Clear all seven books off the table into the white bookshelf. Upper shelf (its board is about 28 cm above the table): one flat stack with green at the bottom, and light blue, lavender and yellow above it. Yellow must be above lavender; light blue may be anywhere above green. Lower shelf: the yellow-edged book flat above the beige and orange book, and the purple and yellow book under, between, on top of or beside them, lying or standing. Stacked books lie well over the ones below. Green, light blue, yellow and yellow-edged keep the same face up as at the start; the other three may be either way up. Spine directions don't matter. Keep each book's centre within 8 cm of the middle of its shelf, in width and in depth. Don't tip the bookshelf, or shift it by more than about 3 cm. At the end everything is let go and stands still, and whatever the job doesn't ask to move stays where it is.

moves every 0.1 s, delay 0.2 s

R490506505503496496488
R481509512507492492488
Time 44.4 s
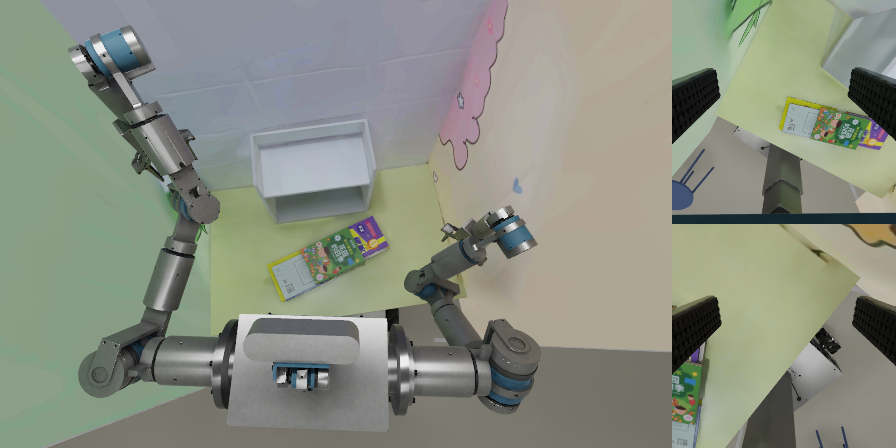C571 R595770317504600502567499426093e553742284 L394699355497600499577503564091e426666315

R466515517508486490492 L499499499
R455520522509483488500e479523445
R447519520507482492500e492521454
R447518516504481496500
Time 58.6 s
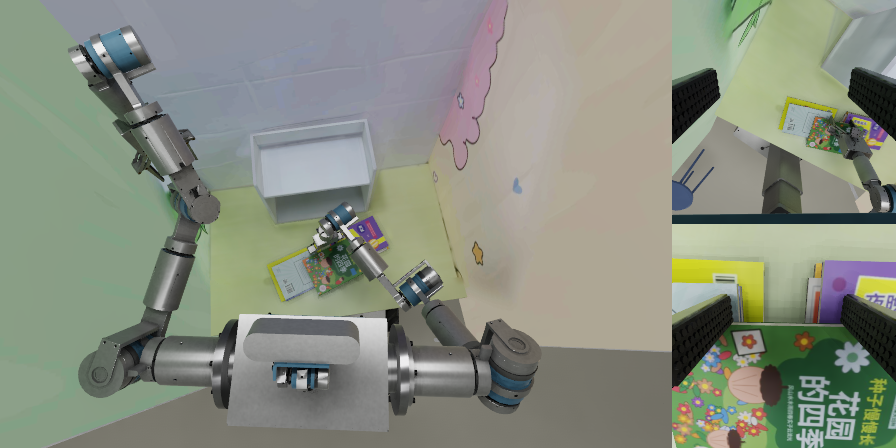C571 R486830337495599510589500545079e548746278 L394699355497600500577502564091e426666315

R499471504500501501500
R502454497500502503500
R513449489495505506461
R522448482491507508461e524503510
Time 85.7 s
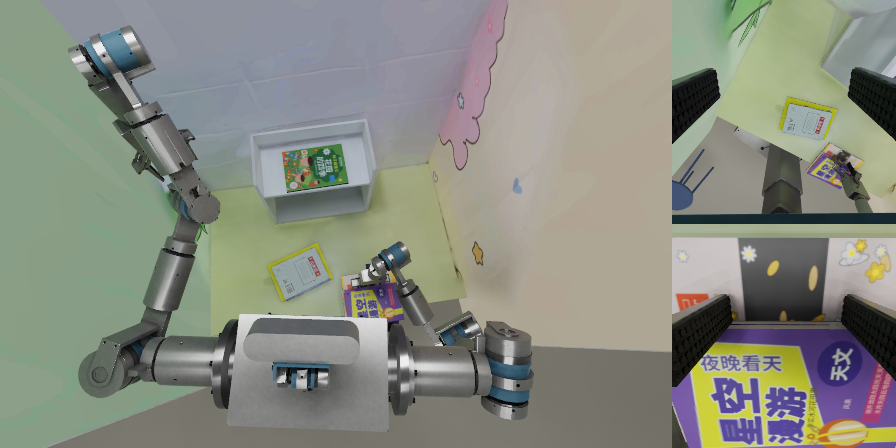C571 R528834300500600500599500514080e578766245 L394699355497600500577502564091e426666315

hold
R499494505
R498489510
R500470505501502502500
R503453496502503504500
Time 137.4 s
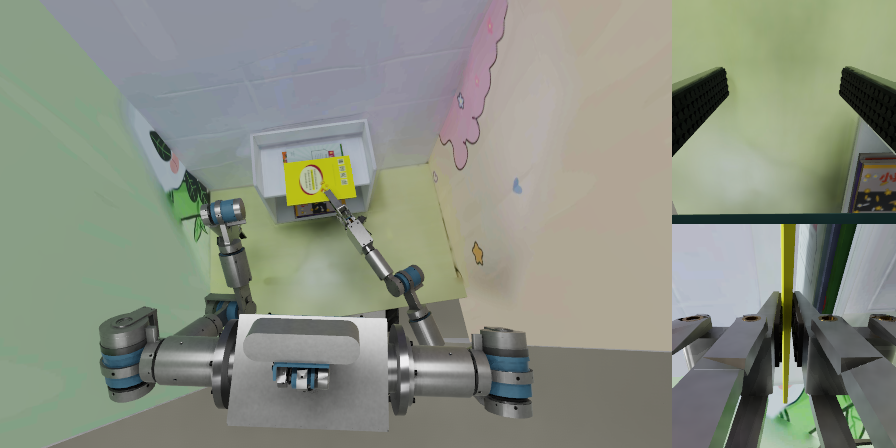C571 R489749367446511584502599488006e579766229 L413798326500600499486501599081e429752268

R492498527493500499496
R495506517496500499496
R497510512
R499505506500500500514
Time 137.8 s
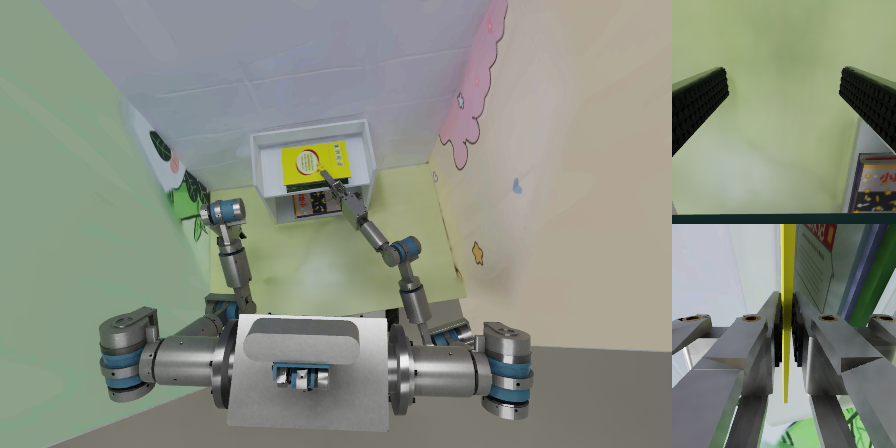C571 R486750380447521582503597477006e570765244 L413798326500600499486501599081e429752268

R500497502500500500510
R500498501500500500507
hold
hold
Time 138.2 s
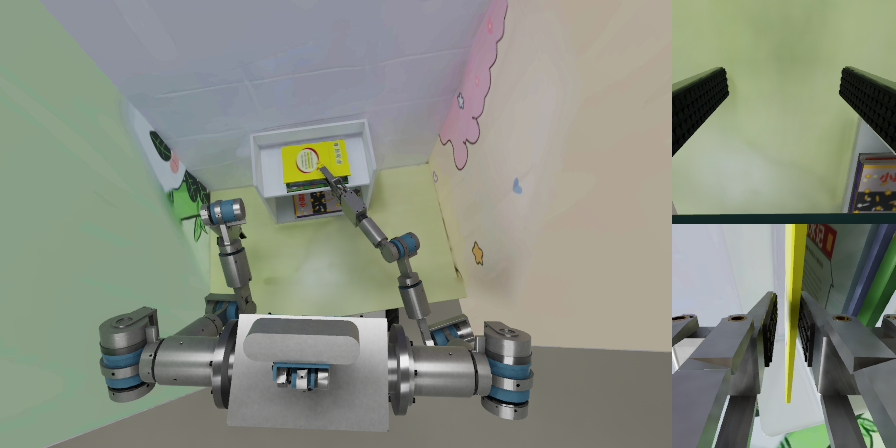C571 R486751382447521582503597477014e568764247 L413798326500600499486501599081e429752268

hold
R500501500494500499506
R499502501488500498506
R499500502485500498512
R499501501483500497509
R500499495488500498508
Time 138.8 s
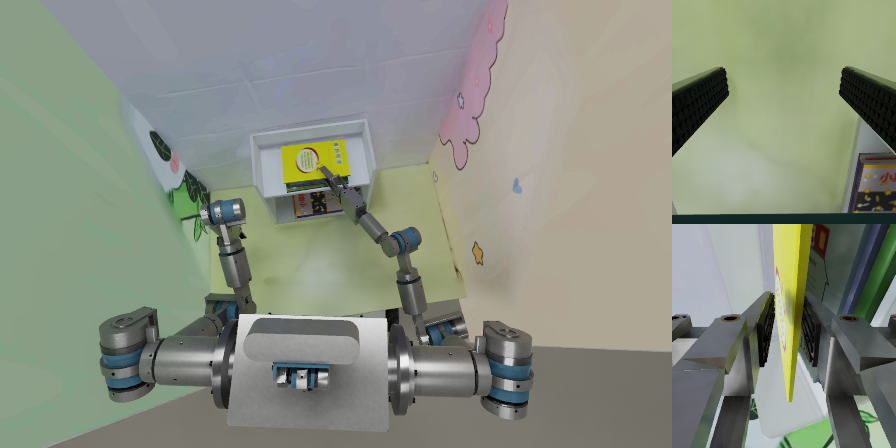C571 R486752382447535577505592462022e564762252 L413798326500600499486501599081e429752268

R501499489493500499500e503496515
R502501484496500499500e512502505
R504500481
R504501479501500500511
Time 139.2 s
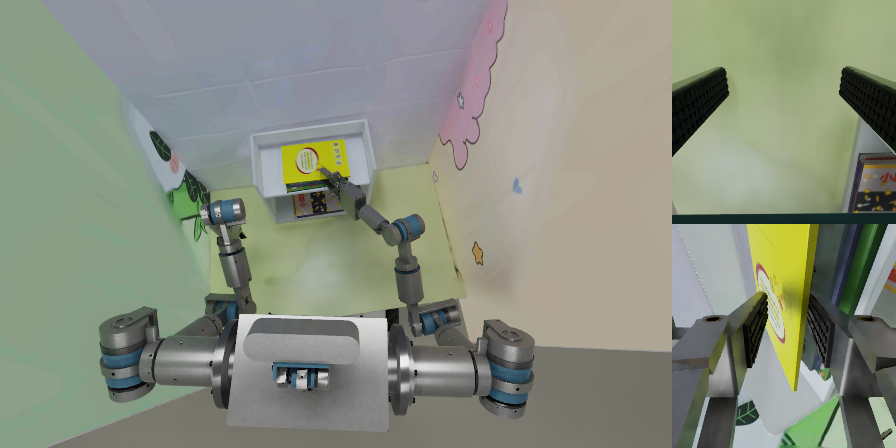C571 R486751379448545572506587450029e560760258 L413798326500600499486501599081e429752268

R505501480502500501511
R507501476508500502507
R509501472514500502500e536515448
R510504473513500502500e537510449
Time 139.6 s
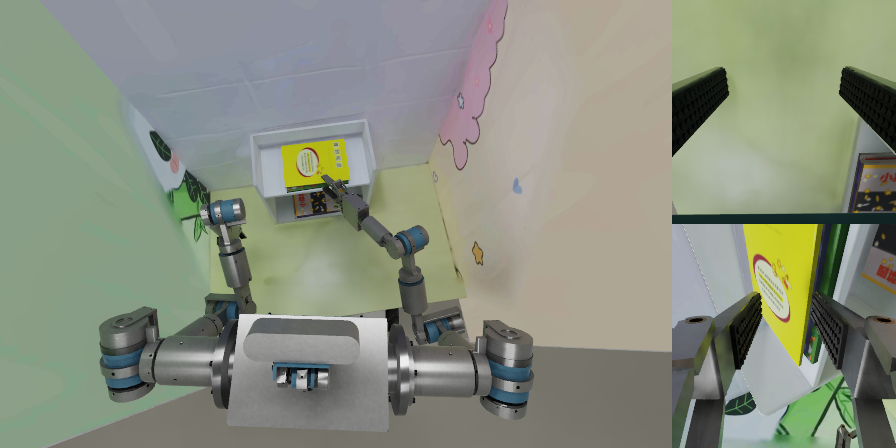C571 R489750369448540576505590456039e566763248 L413798326500600499486501599081e429752268

R509503477512500502500
R505503488506500501500
R501503496
hold
